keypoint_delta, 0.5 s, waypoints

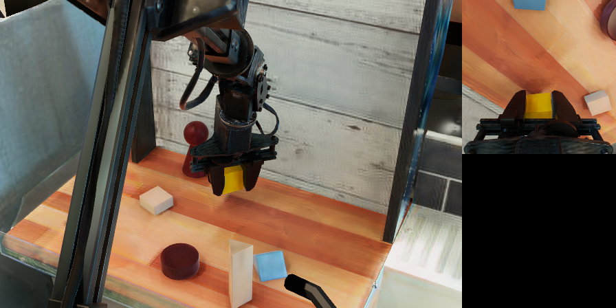R 0 473 628, -7 99 15, -95 -2 -31, 30. Camera 513, 0 57 82, 100 0 0

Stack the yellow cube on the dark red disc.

R464470417471497499528499514
